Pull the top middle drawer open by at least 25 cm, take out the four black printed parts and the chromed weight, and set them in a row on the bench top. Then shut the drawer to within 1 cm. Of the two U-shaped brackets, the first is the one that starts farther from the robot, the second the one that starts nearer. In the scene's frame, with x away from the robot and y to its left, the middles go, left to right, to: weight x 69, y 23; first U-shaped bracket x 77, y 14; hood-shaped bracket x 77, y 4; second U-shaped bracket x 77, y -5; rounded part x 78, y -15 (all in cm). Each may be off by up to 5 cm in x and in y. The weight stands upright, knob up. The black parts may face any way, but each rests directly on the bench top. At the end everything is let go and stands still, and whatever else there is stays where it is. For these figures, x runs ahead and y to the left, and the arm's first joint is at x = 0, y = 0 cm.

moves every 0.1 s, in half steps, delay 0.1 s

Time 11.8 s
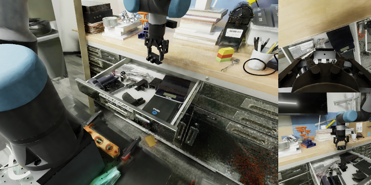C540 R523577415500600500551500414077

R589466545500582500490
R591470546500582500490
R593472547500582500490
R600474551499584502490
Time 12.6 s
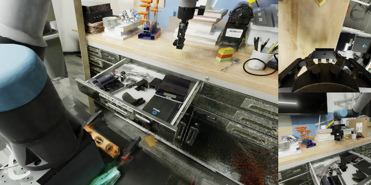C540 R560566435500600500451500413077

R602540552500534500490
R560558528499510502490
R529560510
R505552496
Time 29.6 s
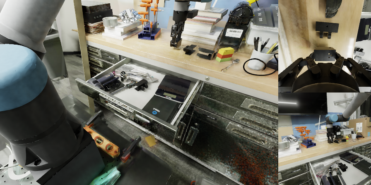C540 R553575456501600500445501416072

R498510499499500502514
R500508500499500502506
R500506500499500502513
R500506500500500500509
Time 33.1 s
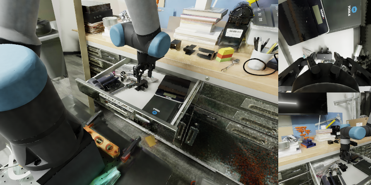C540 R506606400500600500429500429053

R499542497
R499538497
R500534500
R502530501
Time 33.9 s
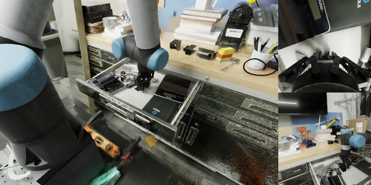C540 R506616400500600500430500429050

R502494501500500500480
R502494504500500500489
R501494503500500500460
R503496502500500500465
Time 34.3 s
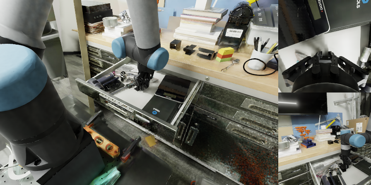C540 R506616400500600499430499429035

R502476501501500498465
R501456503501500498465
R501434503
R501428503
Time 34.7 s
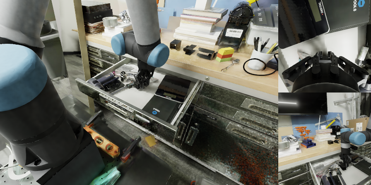C540 R506610400500600500430500429035

R499450502
R499476502
hold
hold
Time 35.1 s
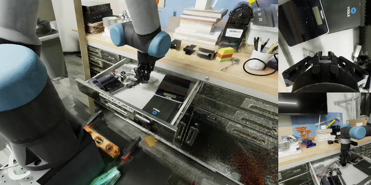C540 R506604400500600500430500429035

R500470504
R502444508
R513406529
R521390547
R534388577
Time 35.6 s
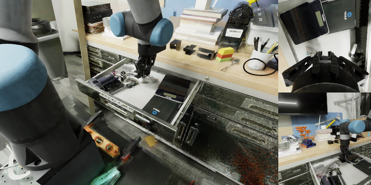C540 R508590404500600499430500429035

R540400590
R546420608
R548432612
R551450620
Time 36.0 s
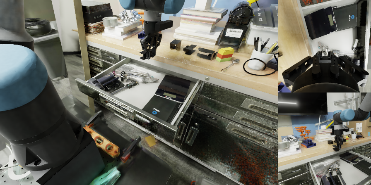C540 R516574422500600500430500429035

R554458622
R552472625
R554478626
R553492628
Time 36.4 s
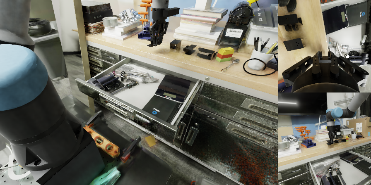C540 R527568444501600500430500429035

R555502627
R546524608
R536536588
R516546549
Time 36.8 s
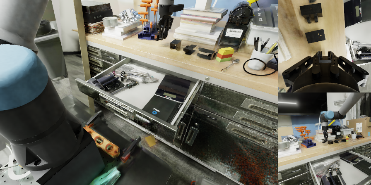C540 R536570465501600500430500429035

R504548521
R496542502
R496536502
R497520501
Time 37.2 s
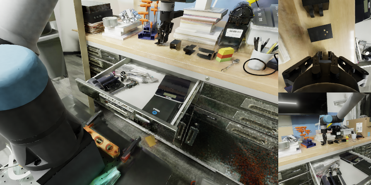C540 R537577467501600500430500429035

R497512501
R497504501499500502514
R497504501499500502508
R497502501500500500517
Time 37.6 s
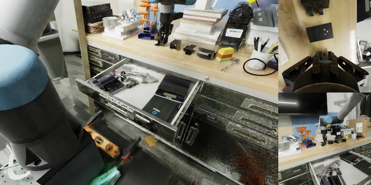C540 R537578467500600500430500429039

R497502501500500500513
R497502501500500500508
hold
hold
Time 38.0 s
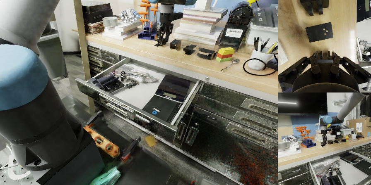C540 R537578467500600500430500429052

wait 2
R500478500
R500456500
R477454484500486500500
R455466467502474501500
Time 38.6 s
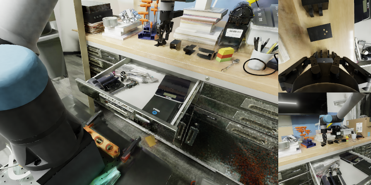C540 R536574467500600499431499428052

R426482445502450501500
R412490437503436499500
R407500434501424498500
R415504439501424498500
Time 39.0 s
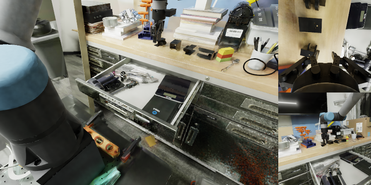C540 R520573455499600500462499408052

R422506443501424498500
R424508444503424499500
R425510447500424500500
R426514448500424500500
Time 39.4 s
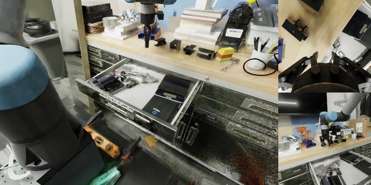C540 R506576445499600500509500400052

R426516448501424498500
R426518445503424499500
R420524442503424499500
R417532440500424500500
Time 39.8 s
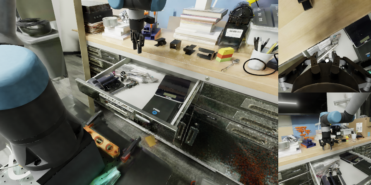C540 R492580434500600500555500416052

R412546437500432500500
R410556436500438500500
R433560452503464499500
R459554471503484499500
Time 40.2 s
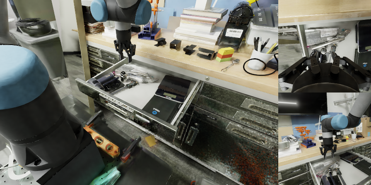C540 R476591423500600499583500444052

R485532489
R493512496
hold
hold
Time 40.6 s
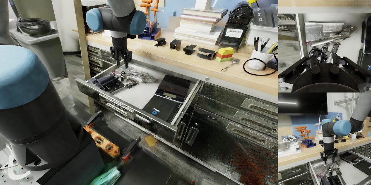C540 R475595422500600500583500444052

R502518501500492500500
R502536501500486500500
R502548501500488500500
R502546501
R500542500
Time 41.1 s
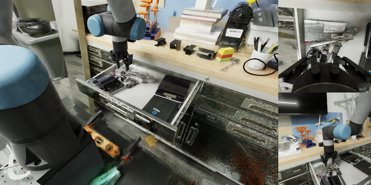C540 R475602422500600500586500449052

R501540498
R501534498
R501534498
R501530498
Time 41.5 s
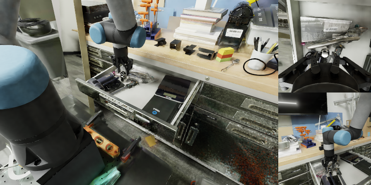C540 R475608422500600500586500449052

R501530498
R502518501
R502508501
R503498502500500500490
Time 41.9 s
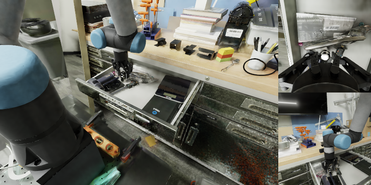C540 R475612422500600500586500449052

R502496501500500500490
R502494501500500500479
R502494501500500500488
R502494501500500500460
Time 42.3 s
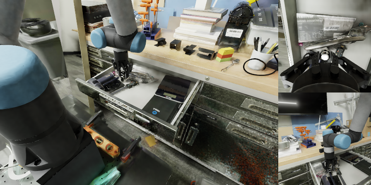C540 R475612422500600500586500449036

R502496501500500500464
R503482502500500500464
R503468502501500498464
R502446504
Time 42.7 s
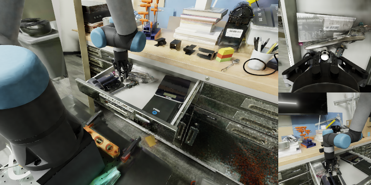C540 R475610422500600499586500449036

R502434504
R502430504
R503436502
R503460502
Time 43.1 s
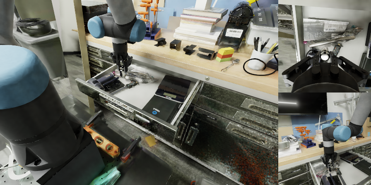C540 R474599422500600499586500449036

R502480504
R502494504
R502494504
R503494502
R503494502
R503496502
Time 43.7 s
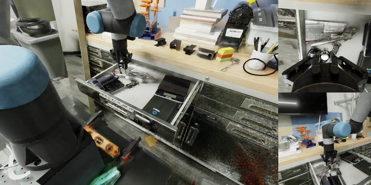C540 R475597422500600500586500449036

hold
hold
R507472508
R511448518
R530418548
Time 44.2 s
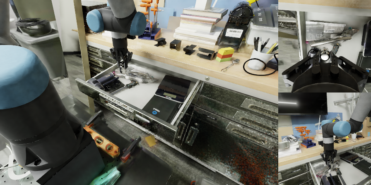C540 R475592423500600500586500449036

R545410570500502500490
R558408594500504500490
R563416599
R568426606500506500490
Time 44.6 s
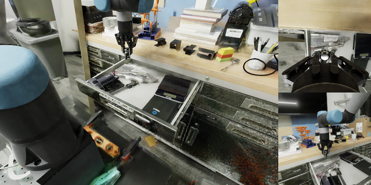C540 R485576438500600500585500448036

R569436608500506500490
R572450611500508500490
R572462614
R562494596
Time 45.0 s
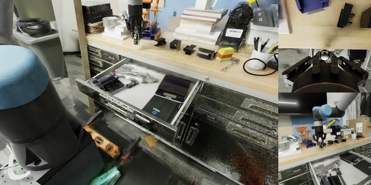C540 R498565459500600500583500445036

R550522578
R528546539
R513554517
R503550499
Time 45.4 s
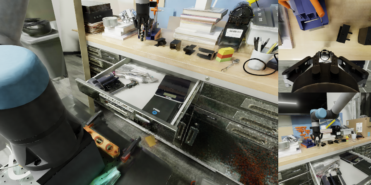C540 R504569469501600500583500444036

R501544498
R501526498
R499516497
R499508497499502502514
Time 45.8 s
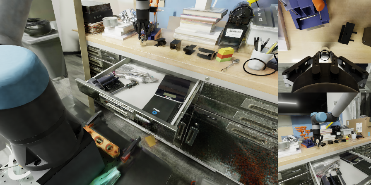C540 R504574469501600500583500444036

R499508497499502502509
R501508498499502502517
R501506498500500500513
R501504498500500500507
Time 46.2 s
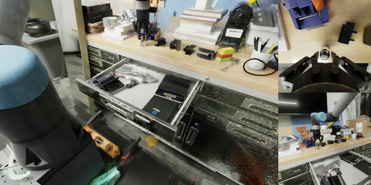C540 R504574469500600500583500444052

hold
hold
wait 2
R500474500
R500448500
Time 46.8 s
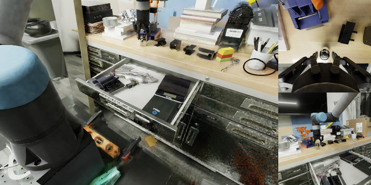C540 R504574469500600500583500444053

R491444488
R483458474
R458482434
R439494406
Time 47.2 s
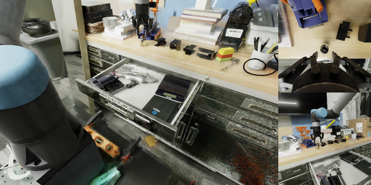C540 R501566464500600500583500444053

R422508383
R421512382
R418518378500500500460
R418520378500500500460
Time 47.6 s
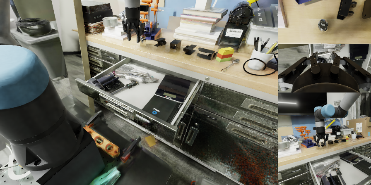C540 R487570441500600500583500444053

R417524380500500500460
R417526380501498498463
R417530380503498499479
R418530378503498499487
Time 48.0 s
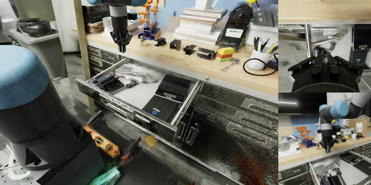C540 R473575419500600499583500444002

R420534379
R419534381
R419538381
R421540382
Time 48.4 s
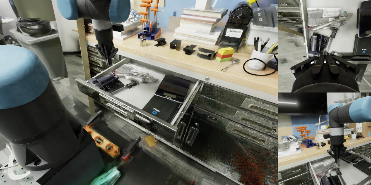C540 R458582396500600500583500444001

R424546384
R425550387
R442548413
R459546439
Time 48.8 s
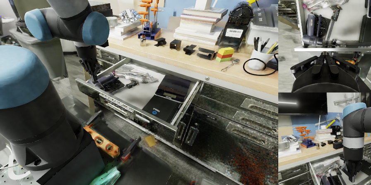C540 R445591376500600500583500444001

R481528473
R491512488
hold
hold
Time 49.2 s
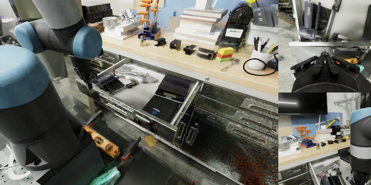C540 R443595372500600500583500444001

R498520499
R498542499
R499556502
R501552503
R505540507
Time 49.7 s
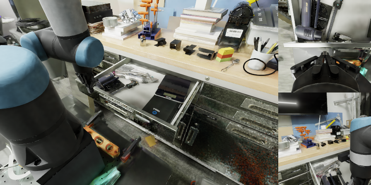C540 R443603373500600500583500444001

R508530514
R515514522
R516506523
R525500533
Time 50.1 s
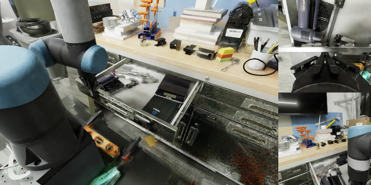C540 R445607376500600500583500444001

R530500543
R548500569
R560502588504500498499
R574502611515500490499
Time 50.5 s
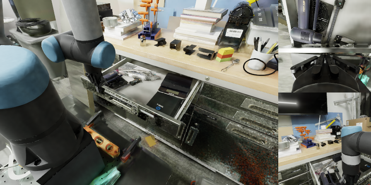C540 R452607387500600501583500444001

R580502616524500482499
R585502621532500477499
R585502621536500475499
R585500621538500474499
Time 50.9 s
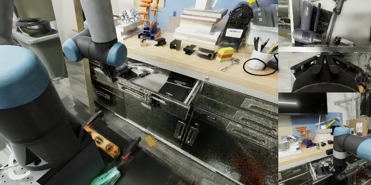C540 R467607408512598518583500444001

R585500621538502474499
R582500617534500478499
R580500614527500481499
R570500599516500488499
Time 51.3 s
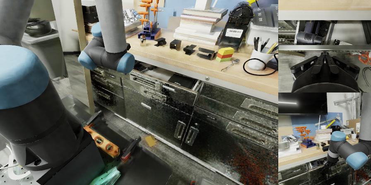C540 R481608430526589539583500444001

R562500589507502495499
R549500570
R542502559
R530502540
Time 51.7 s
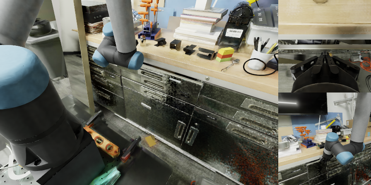C540 R491608444528587541583500444001

R523502532
R512502516
R506502506
hold
